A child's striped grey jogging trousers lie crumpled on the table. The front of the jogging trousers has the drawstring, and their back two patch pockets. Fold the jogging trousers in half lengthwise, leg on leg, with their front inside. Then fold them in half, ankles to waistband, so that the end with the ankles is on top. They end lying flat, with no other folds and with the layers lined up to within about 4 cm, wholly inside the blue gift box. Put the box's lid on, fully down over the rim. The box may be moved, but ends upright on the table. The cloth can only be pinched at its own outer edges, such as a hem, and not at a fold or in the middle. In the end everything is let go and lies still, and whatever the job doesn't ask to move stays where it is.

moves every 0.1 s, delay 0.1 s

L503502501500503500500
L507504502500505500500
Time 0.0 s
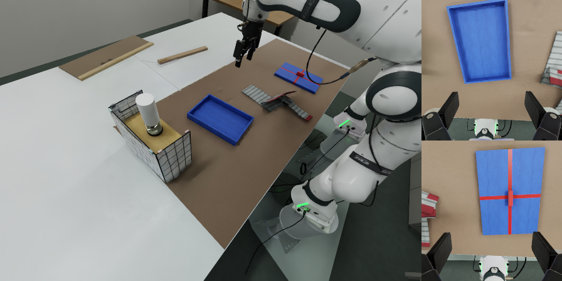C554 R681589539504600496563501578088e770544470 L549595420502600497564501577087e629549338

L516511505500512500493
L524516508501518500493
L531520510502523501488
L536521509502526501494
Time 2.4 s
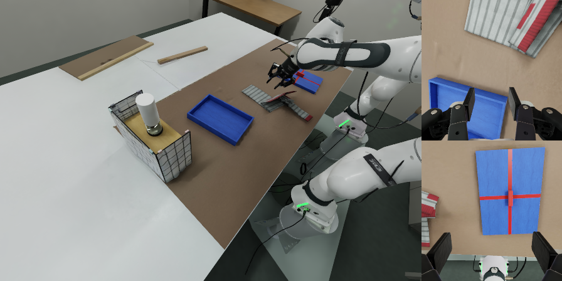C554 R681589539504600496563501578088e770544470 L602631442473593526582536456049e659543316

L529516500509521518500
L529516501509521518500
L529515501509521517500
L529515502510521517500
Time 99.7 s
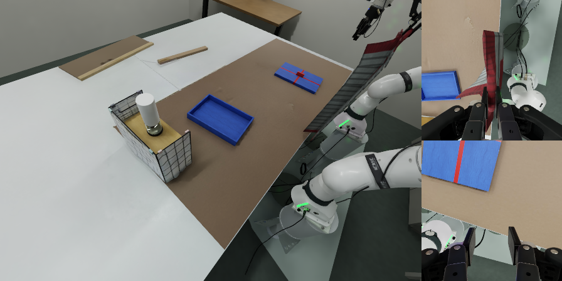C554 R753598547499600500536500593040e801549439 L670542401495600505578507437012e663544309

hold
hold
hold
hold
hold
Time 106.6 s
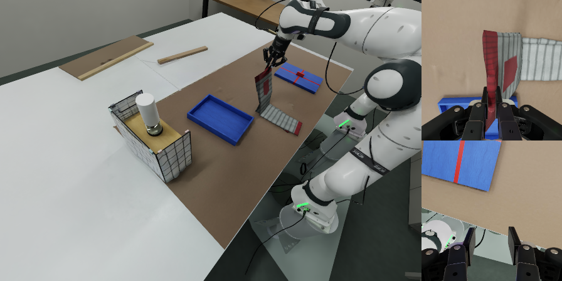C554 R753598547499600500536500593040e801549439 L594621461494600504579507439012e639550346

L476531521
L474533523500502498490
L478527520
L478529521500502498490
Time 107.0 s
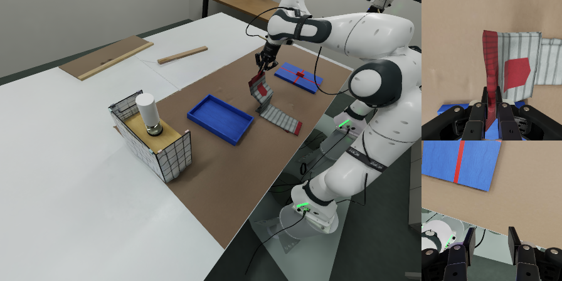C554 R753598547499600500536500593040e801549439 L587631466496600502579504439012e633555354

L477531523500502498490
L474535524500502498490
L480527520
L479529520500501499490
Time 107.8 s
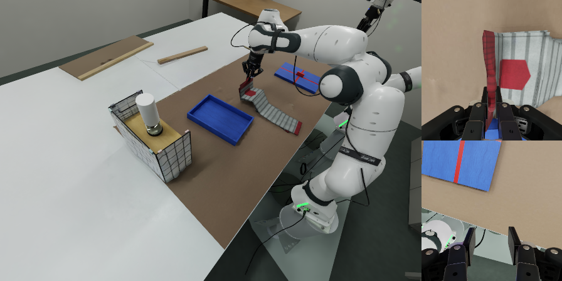C554 R753598547499600500536500593040e801549439 L577649475500600499579499439012e624567367

L481527518
L481527518
L483524517
L483523516
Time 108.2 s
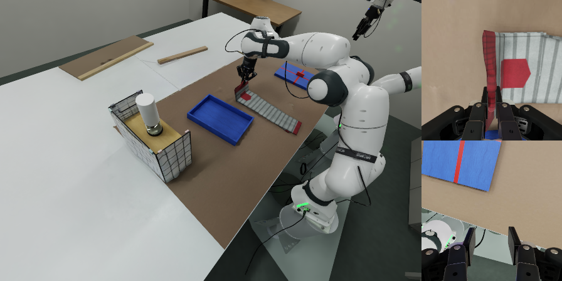C554 R753598547499600500536500593040e801549439 L573657478501600499579498439012e621573371

L487518513
L488516512
L489514511
L489513510
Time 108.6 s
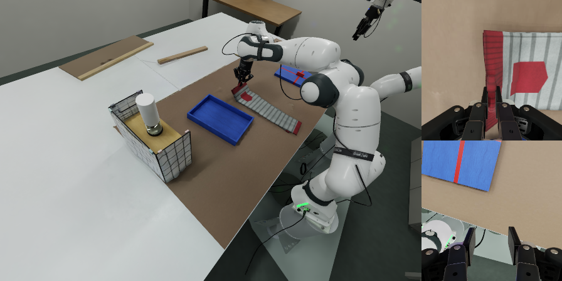C554 R753598547499600500536500593040e801549439 L570663481501600499579498439012e619578375

L490512509
L491512508
L491511508
L492511508
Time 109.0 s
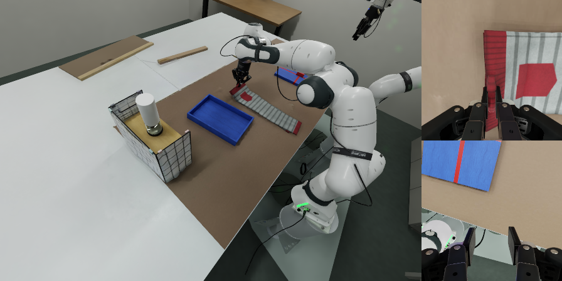C554 R753598547499600500536500593040e801549439 L568666483501600499579498439012e618581376

L492510508
L493508506
L494505505
L495503504
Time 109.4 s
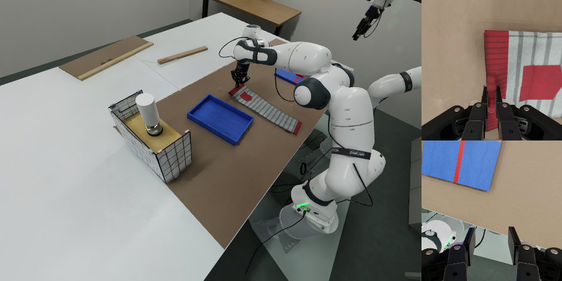C554 R753598547499600500536500593040e801549439 L567668484501600499579498439012e617583377

L496502504
L496502503
L496502503
L497502503
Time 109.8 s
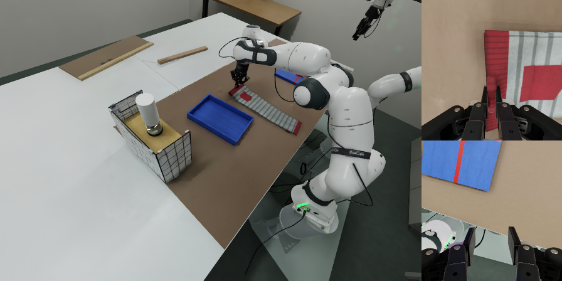C554 R753598547499600500536500593040e801549439 L566668484501600499579499438012e617584378

L499502502
hold
hold
hold
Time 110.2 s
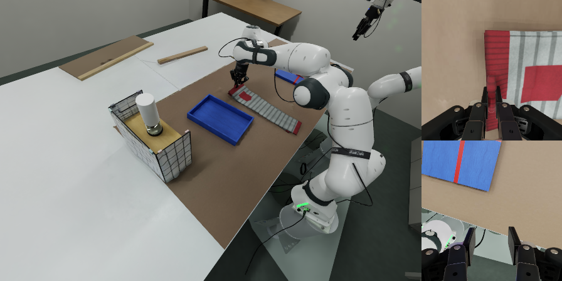C554 R753598547499600500536500593040e801549439 L566669485500600500578500437012e617584378

hold
hold
hold
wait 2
L501500499500500499523
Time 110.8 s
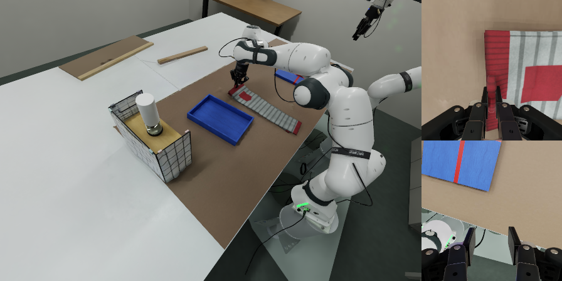C554 R753598547499600500536500593040e801549439 L566669485499600500578501437012e617584378

L501500499500500499523
L501500499500500499523
L501500499500500499515
hold
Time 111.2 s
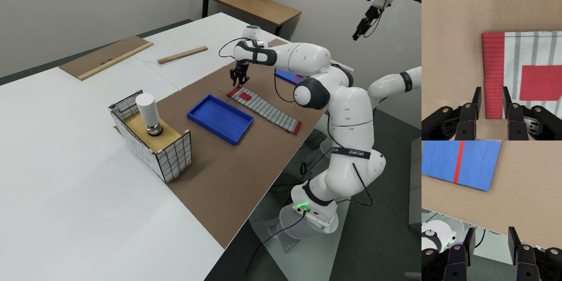C554 R753598547499600500536500593040e801549439 L566669485499600500578501437033e617584378

hold
hold
hold
hold
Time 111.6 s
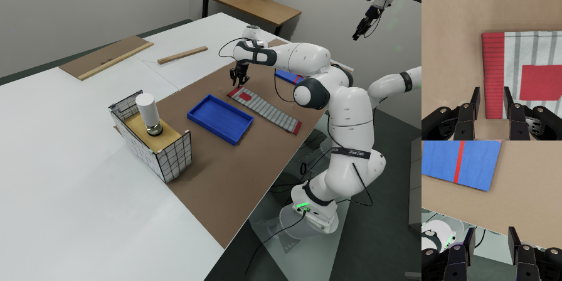C554 R753598547499600500536500593040e801549439 L565669485500600500578500437035e617584378

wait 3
L501493500
L501486500
L502470498
L504455497
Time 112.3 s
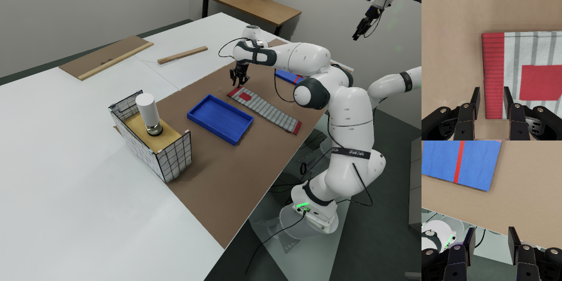C554 R753598547499600500536500593040e801549439 L565667485500600501578501437035e618583377

L515456487
L526462479
L529475475
L536486467498499500505
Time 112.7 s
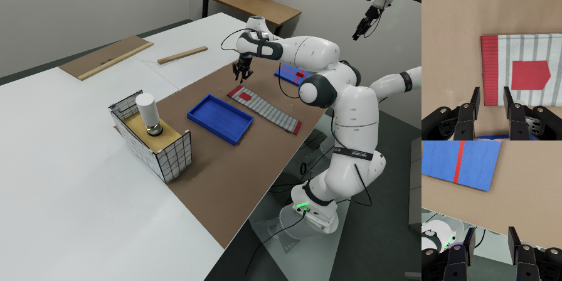C554 R753598547499600500536500593040e801549439 L568657483500600502577501437035e619578375

L538492464498499500505
L541496462499498501505
L533497469
L533496469501497502500
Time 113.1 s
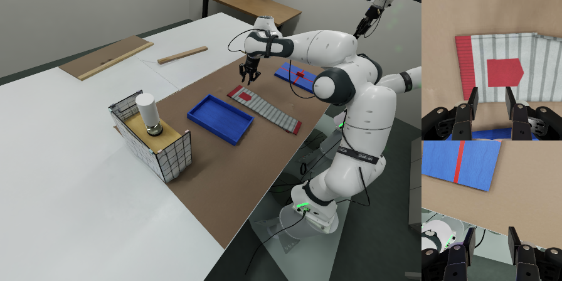C554 R753598547499600500536500593040e801549439 L579655474501600499576498436040e625567367

L535495468501497502500
L538495465501497502500
L531495472501498502500
L531495471502498502506
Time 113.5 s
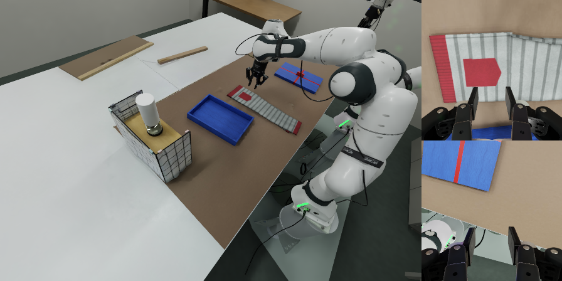C554 R753598547499600500536500593040e801549439 L588654467501600498577498436040e629560360

L533495470502498502506
L537496467502497502506
L530495474502497502500
L531496474502497502500
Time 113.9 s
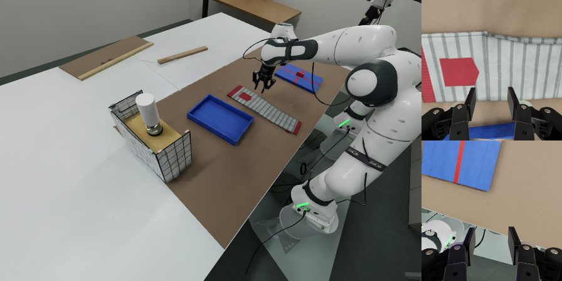C554 R753598547499600500536500593040e801549439 L598654458501600498577498436046e635553352

L532497473502498502500
L536498470502498502500
L528497477503498502500
L529497476503498502506
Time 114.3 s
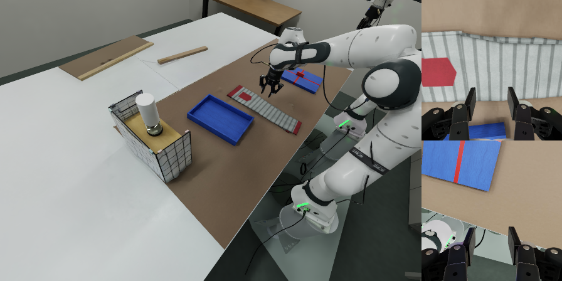C554 R753598547499600500536500593040e801549439 L607655450501600497577497436046e640549345

L531498474503497502506
L535500471503497502506
L528499478503498502500
L529499477503498502500
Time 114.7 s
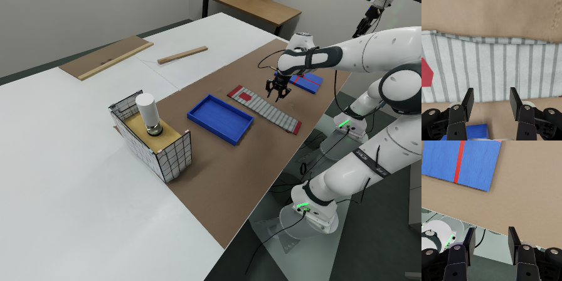C554 R753598547499600500536500593040e801549439 L616656443501600498577498436052e645546337

L531500476503498502500
L535502473503498502500
L528500480503498502500
L528500479503498502505
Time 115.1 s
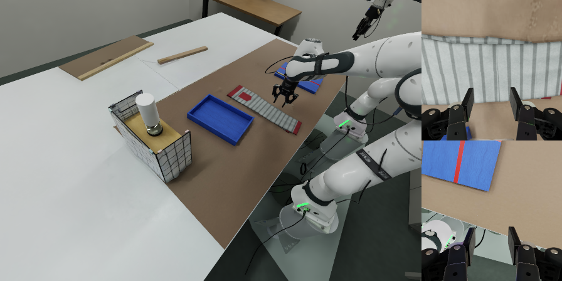C554 R753598547499600500536500593040e801549439 L624658436501600497577497436052e649544331

L530501478503498502505
L534503475503498501505
L528501481503498502500
L528501480503498502500
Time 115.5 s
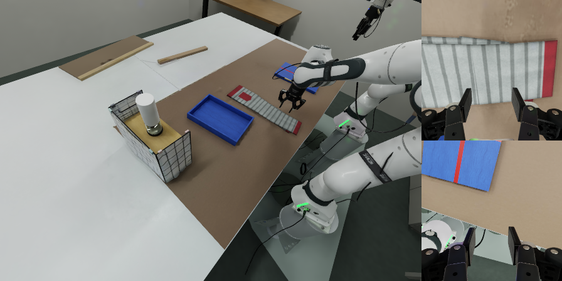C554 R753598547499600500536500593040e801549439 L633660428502600497577497436057e653543325

L530501478504498502500
L533502477504498502500
L527501481504498502500
L524500484504498502505
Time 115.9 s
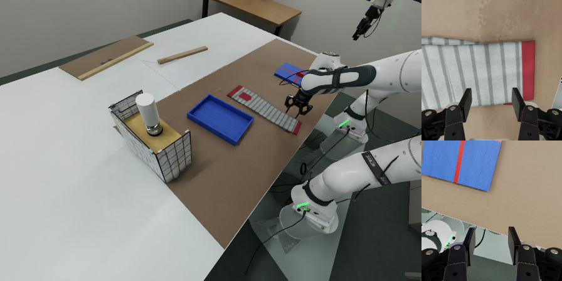C554 R753598547499600500536500593040e801549439 L642663421501600497577497436057e657543318

L521499487503498502505
L519498489503498502505
L518498492503498502500
L515497495504498501500
